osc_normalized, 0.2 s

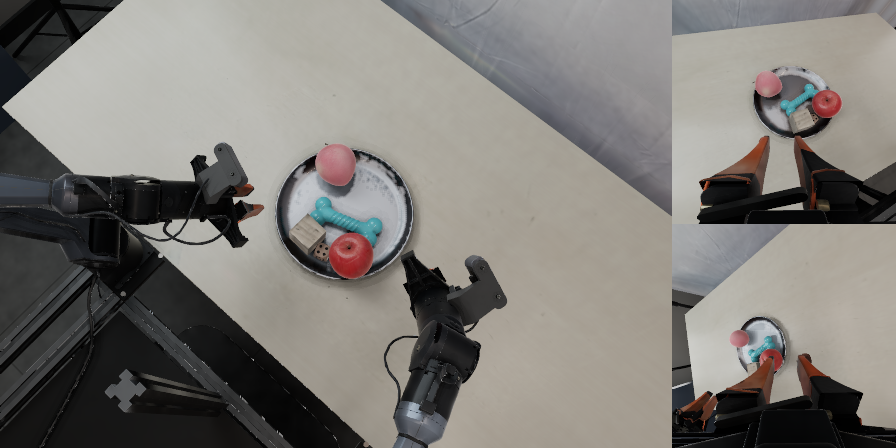R 280 -164 219, 44 31 -84, -23 -87 -44, 31. L 207 151 162, 59 -27 -76, -35 -93 6, 32. Camera 37 -187 1177, 22 19 -96, 66 -75 0

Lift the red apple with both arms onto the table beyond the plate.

[0.073, 0.084, -0.073, 0.014, 0.142, -0.004, 0.38, -0.006, -0.097, -0.051, 0.073, 0.053, -0.030, 0.37]
